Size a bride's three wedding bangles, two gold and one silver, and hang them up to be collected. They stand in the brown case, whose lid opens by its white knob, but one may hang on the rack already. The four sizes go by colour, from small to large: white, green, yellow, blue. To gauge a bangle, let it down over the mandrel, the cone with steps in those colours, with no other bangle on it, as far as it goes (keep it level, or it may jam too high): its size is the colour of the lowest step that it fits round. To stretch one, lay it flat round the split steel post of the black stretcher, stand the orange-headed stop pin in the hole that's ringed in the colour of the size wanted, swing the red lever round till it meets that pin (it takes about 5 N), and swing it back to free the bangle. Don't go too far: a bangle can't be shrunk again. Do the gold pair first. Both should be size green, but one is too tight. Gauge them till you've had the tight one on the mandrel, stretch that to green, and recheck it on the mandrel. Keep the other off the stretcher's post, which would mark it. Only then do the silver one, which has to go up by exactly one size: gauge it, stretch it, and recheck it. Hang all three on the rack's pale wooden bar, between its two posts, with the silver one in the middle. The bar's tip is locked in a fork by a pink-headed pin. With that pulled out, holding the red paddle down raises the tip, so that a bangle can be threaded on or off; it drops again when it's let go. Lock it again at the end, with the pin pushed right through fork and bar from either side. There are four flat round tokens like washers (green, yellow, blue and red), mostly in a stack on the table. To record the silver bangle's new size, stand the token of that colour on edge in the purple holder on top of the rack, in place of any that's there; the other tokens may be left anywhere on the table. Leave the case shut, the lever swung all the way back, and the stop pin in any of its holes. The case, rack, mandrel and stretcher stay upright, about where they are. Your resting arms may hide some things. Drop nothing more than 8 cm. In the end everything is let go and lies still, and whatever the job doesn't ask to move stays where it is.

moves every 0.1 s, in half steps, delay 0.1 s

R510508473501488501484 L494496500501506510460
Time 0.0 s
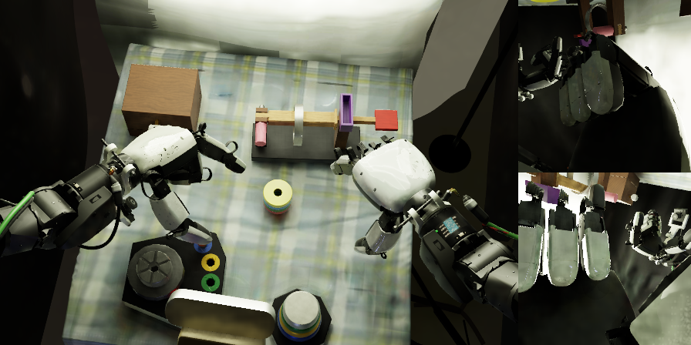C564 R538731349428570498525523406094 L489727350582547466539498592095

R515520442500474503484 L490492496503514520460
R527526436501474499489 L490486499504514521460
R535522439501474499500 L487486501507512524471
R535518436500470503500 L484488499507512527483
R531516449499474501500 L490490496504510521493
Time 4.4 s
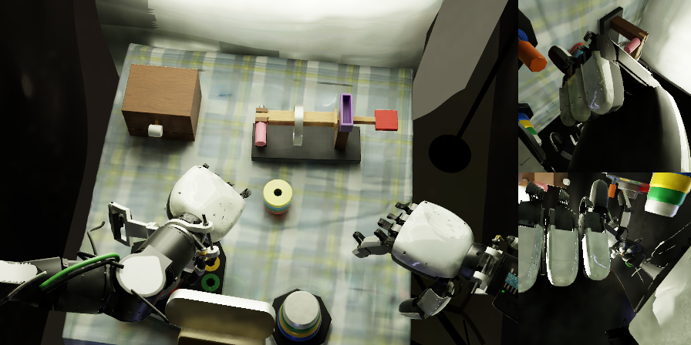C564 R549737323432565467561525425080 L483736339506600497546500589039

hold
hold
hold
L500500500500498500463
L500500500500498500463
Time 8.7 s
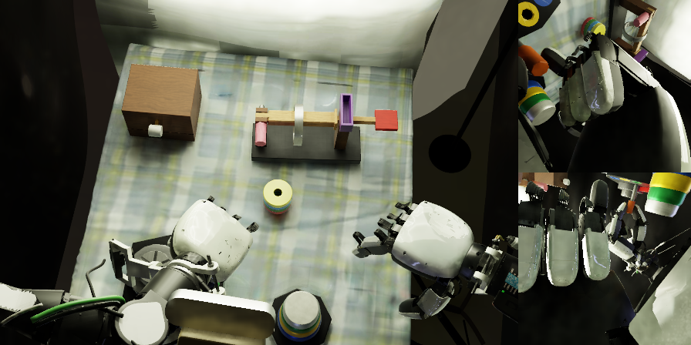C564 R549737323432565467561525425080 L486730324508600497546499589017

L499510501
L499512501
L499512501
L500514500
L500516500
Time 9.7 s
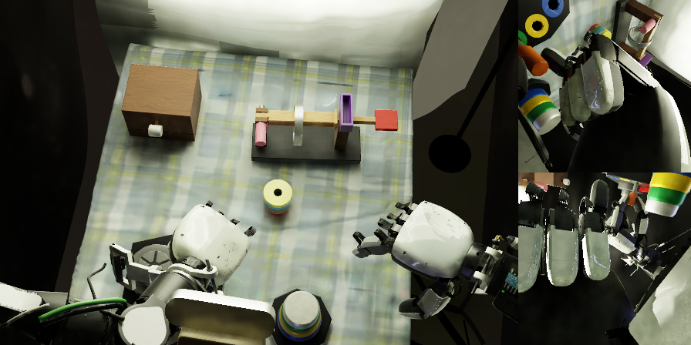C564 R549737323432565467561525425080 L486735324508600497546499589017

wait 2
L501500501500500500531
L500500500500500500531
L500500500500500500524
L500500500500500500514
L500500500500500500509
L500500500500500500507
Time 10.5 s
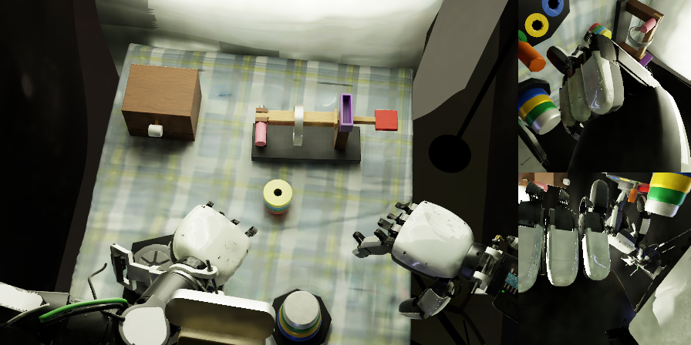C564 R549737323432565467561525425080 L486735324508600497546499589036

L500500500500500500506
L500500500500500500505
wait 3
L508472494
L518444490
L521438504506512500500
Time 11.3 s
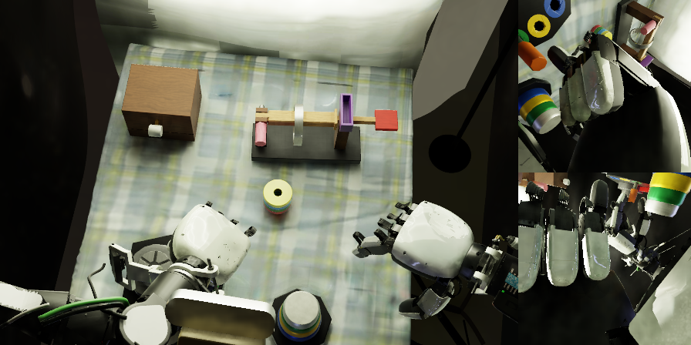C564 R549737323432565467561525425080 L486733324506600496545501589038

L514450517508522500500
L494474534508528503500
L477488548510532507500
L468496561513532510500
L463496568513530510500
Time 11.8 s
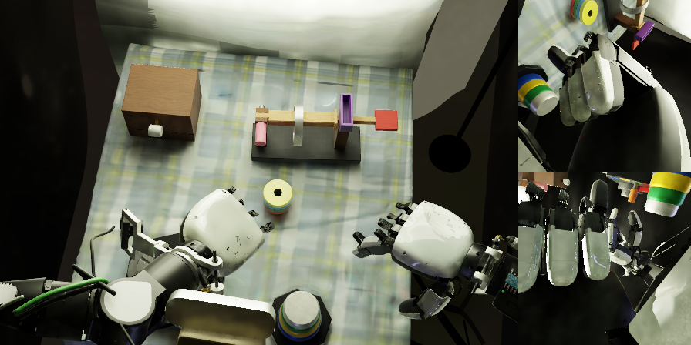C564 R549737323432565467561525425080 L488725329502600502567497574038

L458500571513532510500
L456502575511532508500
L449502576513532510500
L446502576511530508500
L460502551507518504500
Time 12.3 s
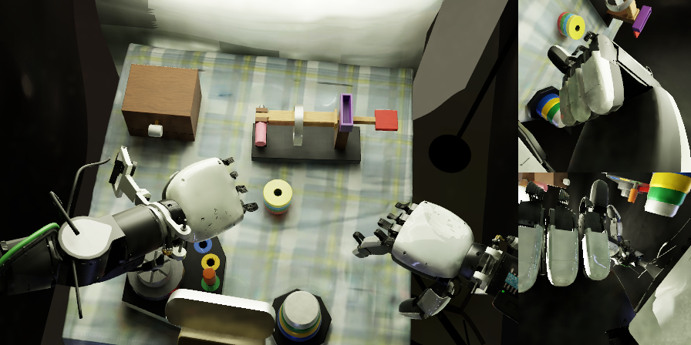C564 R549737323432565467561525425080 L481725344497599514587496549038

L460502548507518504500
L459502555511530506500
L453502561513534507500
L445502567511532506500
L449504565513534507500
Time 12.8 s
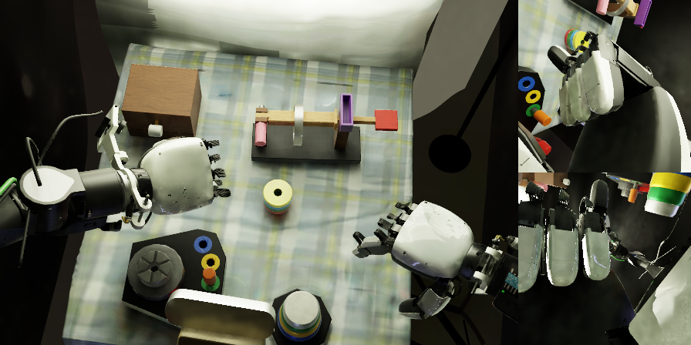C564 R549737323432565467561525425080 L473725356498597524597496524038

L453508564513534507500
L459510558513534507500
L468512550510532504500
L477508534506520503500
L490516527501508501500
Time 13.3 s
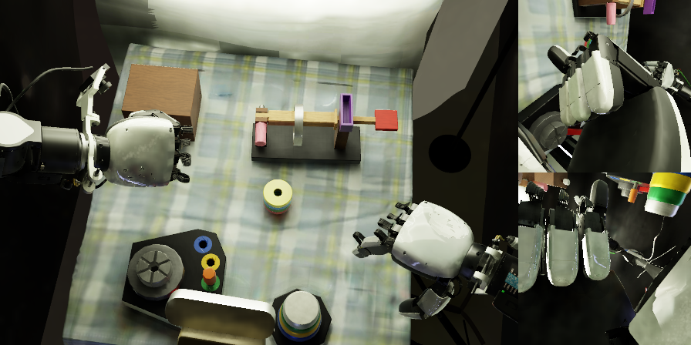C564 R549737323432565467561525425080 L463726370501594535600501495038

L499520521
L503522517499504501500
L501520516
L503516514
L501514513
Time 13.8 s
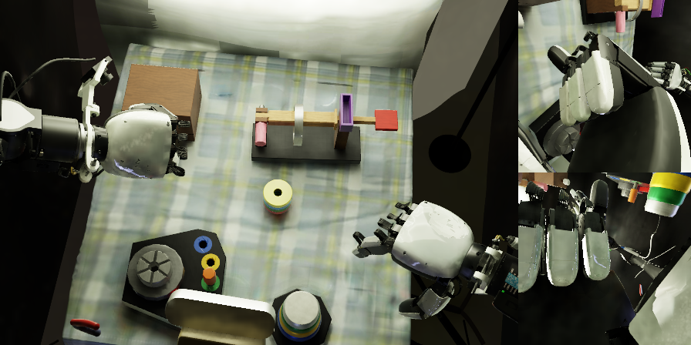C564 R549737323432565467561525425080 L462730374501593536600502492038

L501512510500502500500
L500512511
L501512510
L500508506
hold
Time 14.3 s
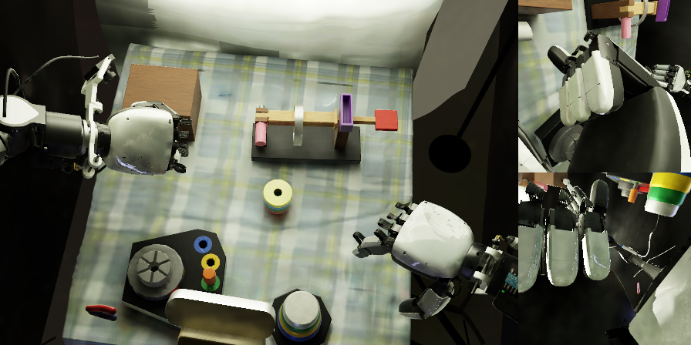C564 R549737323432565467561525425080 L462732377501593536600502491038

hold
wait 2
L501506510
L501510518
L504514521
L504512518501502499500
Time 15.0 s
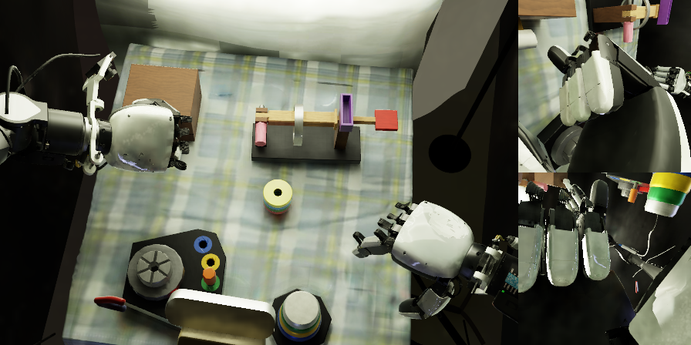C564 R549737323432565467561525425080 L462734379502593536600502491038

L504510513
L503510511
L501510513
L503510514
L501506510
